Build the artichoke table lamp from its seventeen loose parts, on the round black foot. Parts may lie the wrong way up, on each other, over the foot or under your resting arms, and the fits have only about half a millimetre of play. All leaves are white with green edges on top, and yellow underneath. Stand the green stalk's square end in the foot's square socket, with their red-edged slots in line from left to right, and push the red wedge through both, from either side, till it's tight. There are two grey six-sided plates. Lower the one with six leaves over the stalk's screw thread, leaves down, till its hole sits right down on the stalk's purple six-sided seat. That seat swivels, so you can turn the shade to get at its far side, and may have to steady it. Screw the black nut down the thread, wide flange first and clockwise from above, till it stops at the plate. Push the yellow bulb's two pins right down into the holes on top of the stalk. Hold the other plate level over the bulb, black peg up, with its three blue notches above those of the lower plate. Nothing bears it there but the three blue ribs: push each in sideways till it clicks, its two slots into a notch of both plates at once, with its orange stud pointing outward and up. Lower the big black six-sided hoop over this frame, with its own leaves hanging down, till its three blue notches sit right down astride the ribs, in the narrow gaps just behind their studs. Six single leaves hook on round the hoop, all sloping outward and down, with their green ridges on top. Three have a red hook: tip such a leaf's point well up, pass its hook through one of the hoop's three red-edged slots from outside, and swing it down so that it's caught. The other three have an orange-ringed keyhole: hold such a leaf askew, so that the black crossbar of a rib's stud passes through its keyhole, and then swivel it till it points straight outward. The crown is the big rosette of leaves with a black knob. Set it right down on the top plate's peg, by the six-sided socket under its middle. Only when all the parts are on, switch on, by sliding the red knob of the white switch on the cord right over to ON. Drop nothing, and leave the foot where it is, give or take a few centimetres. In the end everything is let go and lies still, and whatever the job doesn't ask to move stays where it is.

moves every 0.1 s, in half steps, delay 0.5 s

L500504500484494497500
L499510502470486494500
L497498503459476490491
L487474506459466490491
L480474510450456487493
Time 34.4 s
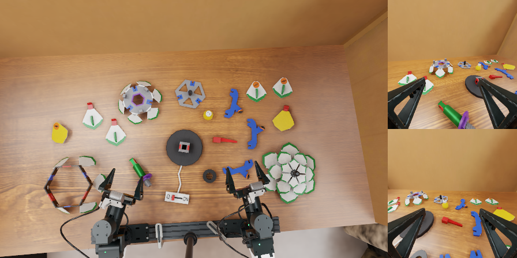C583 R547733247478503597597507522096 L447735241526506596596495474097

L477480511443448487500
L478476514452450485488
L481470517465454486489
L486474516459454484494
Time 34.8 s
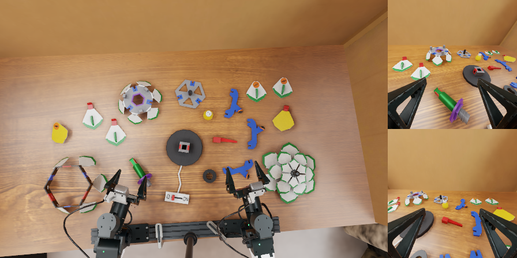C583 R547733247478503597597507522096 L449742240525530592597488478091

L493482514448454484500
L500482517453458484488
L504480518464462483489
L507484515460462482491
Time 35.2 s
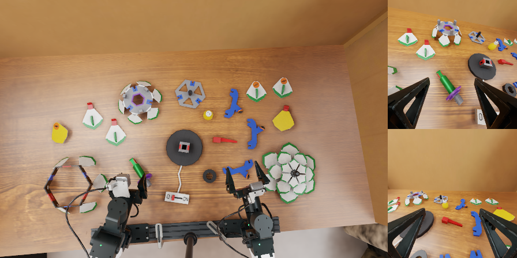C583 R547733247478503597597507522096 L448745239509563577598483502079

L509488516448458480500
L511496517441456480500
L517500519442456478500
L519514524460464480500
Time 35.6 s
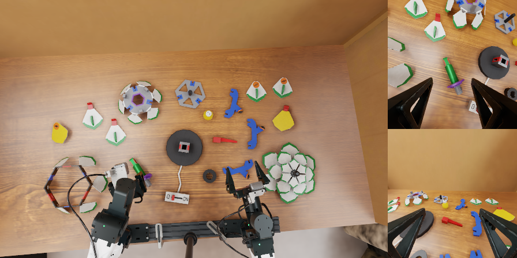C583 R547733247478503597597507522096 L447748238496588548595487530065

L522530529478474484500
L519530524491484489500
L516524522499488491500
L510518520504492495500
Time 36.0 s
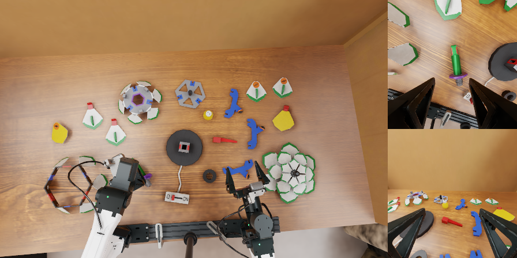C583 R547733247478503597597507522096 L447750237494599510585500552061

L506518513501494496500
L504520506499494497500
L505520504499494497500
L506518502
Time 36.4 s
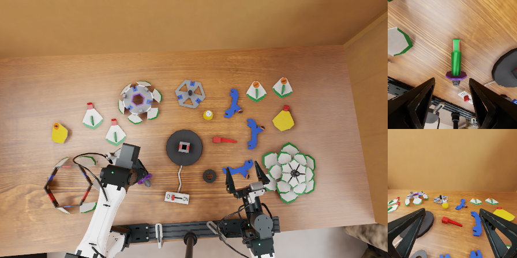C583 R547733247478503597597507522096 L449756239498600498580503559061

L504518501
L504514501
L504510499
L504506501
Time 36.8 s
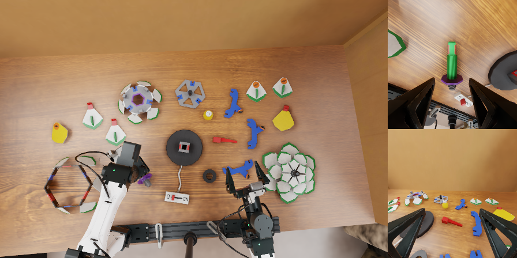C583 R547733247478503597597507522096 L450758241499600500580501560061

L504506501
L506504502
L504506501
L504504501
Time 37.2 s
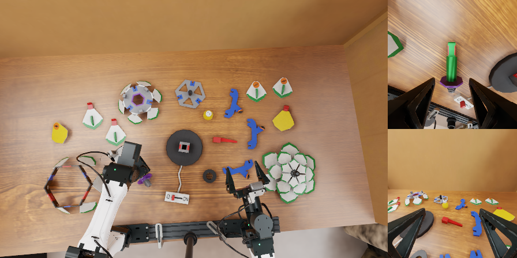C583 R547733247478503597597507522096 L450760241499600500579501561061

L504504501
L504504501
L504504501
L504504501
L504504501
L504504501
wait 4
L494526500499502502494
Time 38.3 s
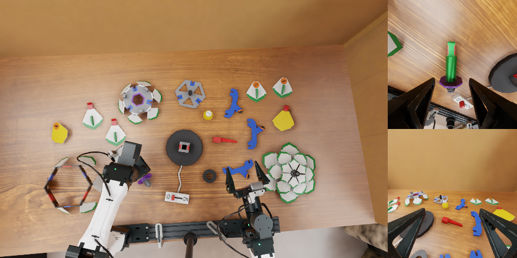C583 R547733247478503597597507522096 L450760241500600500578501562061

L487548500499504504494
L487544494496504505500
L487540494497504503495
L489534500501504503495
L488534498
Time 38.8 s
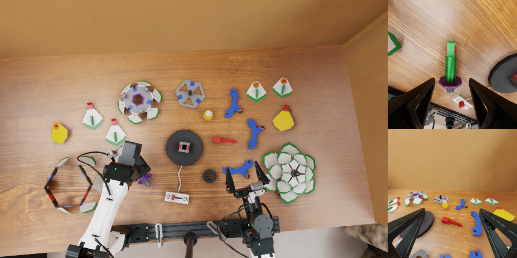C583 R547733247478503597597507522096 L450761242500600501578499562059

L489530496
L488524498
L489518500
L489516500
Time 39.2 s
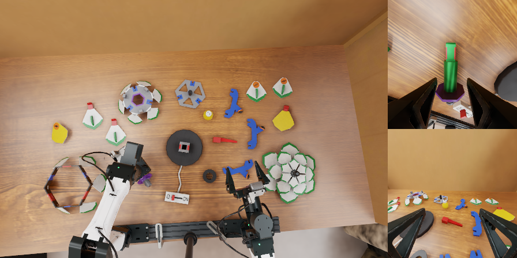C583 R547733247478503597597507522096 L450768241500600500579500562053

L491516501
L490512499
L490506499
L491500501
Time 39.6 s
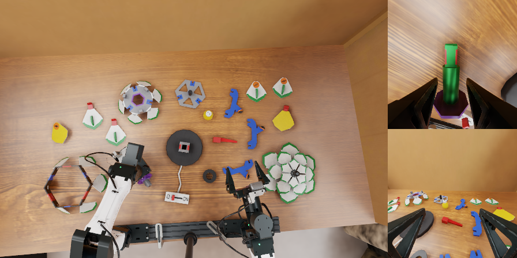C583 R547733247478503597597507522096 L450774241500600499579501561052

L497498503
L501498503500498500500
hold
hold
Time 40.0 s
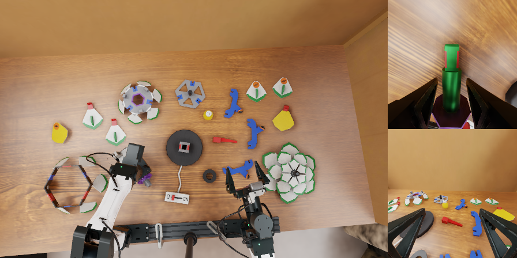C583 R547733247478503597597507522096 L449776241500600499579501561052

L499496504
L499496504
L499496504
L499498504
L499496504
L499496504
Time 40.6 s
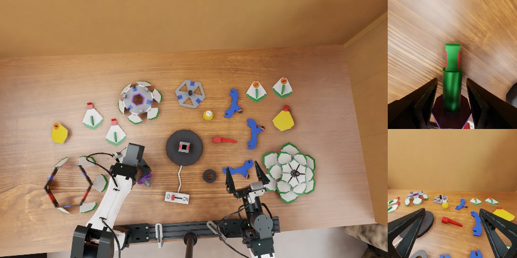C583 R547733247478503597597507522096 L449776240500600499579501562052

L499496504
L501496504
L501496504
L501496504
L501496504
L501496504
L501496504
L501498504
L500498506
L501498504
L501498504
L501498504
L501496504
L501496504
L501498504
L500498506
L501498504
L501498504502500501460
L501498504502500501460
L501498503500500500470
L499498502500500500474
L501498504502502501474
L501498504502500501473
L501498504
L499498502
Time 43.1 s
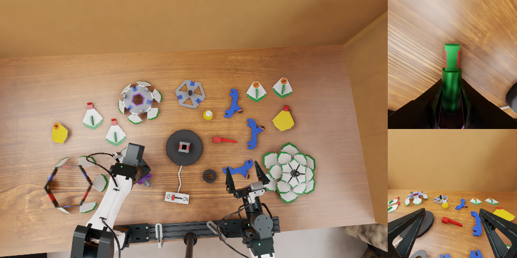C583 R547733247478503597597507522096 L449776240500600499579501562028

L499498502
L499498502
L499498502
L499498502
L499498504
L501498504
L501498504
L499498504
L499498504
L501498504
L501498504
L501498504
L499498504
L499498504
L499498504
L501498504
L501498504
L501498504
L499498504
L499484502
L500472500
L501452490503488499490
L502432488507474498490
L500442468510448495490
L501462454512426496490
L498492438506420494490
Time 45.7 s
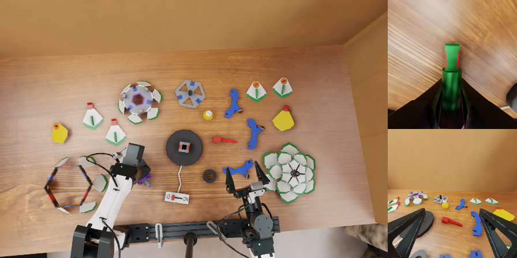C583 R547733247478503597597507522096 L449776240499600497579502562028

L496518427498424495490
L499530449496448494490
L504532472498468495490
L506528489499484496490
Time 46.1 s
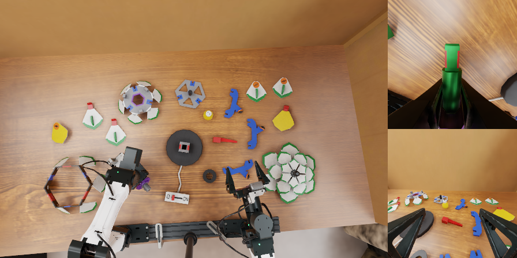C583 R547733247478503597597507522096 L449767235500600500565500576028

L504526489499492497490
L503524484
L502522482
L501518484
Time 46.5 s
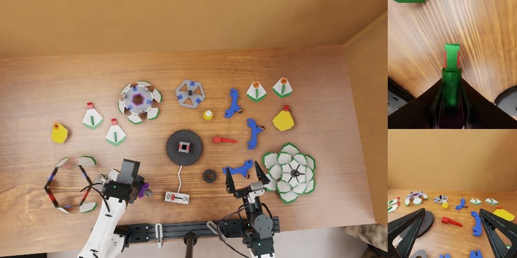C583 R547733247478503597597507522096 L447771227501600499539500592028

L503518486
L503516486
L503516486
L503514486
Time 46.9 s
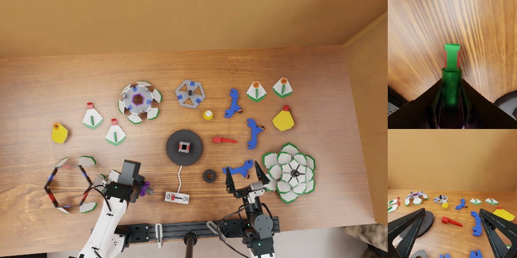C583 R547733247478503597597507522096 L448773227501600501535499594028

L503512486
L501510485
L501510485
L503510486
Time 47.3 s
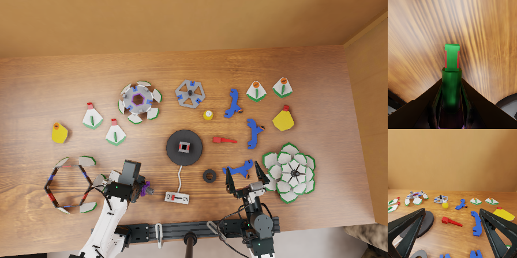C583 R547733247478503597597507522096 L448774227501600501535499594028

L501510485
L501510485
L503510486
L503510486
L503510486
L503510486
L501510485
L501510485
L501506490
L503504492
L503504492
L503504492
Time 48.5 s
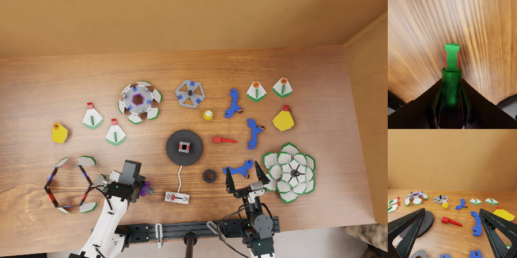C583 R547733247478503597597507522096 L448775227501600500535499594028

L503504492
L503504492
L502504494
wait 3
L500500500500500500518
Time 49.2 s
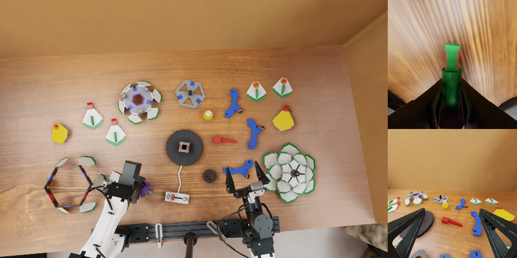C583 R547733247478503597597507522096 L448775226501600499535500594028

L500500500500500500518
L500498500500500500515
hold
L498476499
L497452501
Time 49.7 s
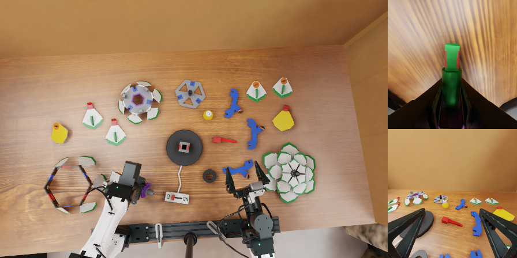C583 R547733247478503597597507522096 L448776226502600499535500594029

L500420511504514501500
L503396527509528499500
L505406529509554499500
L505426527508576501500
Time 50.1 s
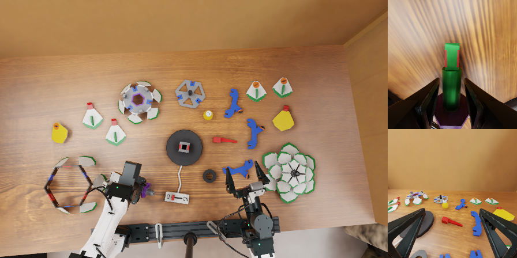C583 R547733247478503597597507522096 L448776225502600498535501594044

L505444521506592502500
L505452517503600503500
L502458518501604503505
L498464518501606504505
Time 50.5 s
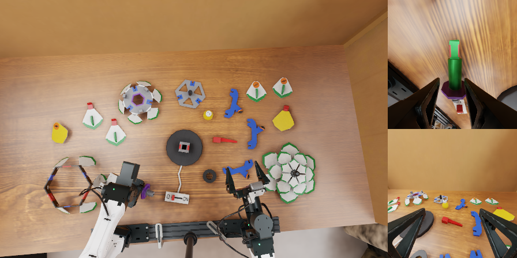C583 R547733247478503597597507522096 L448763224501600494544505590044

L496468518498606506500
L496468518498606506500
L498470518497604503506
L498472518497602503506
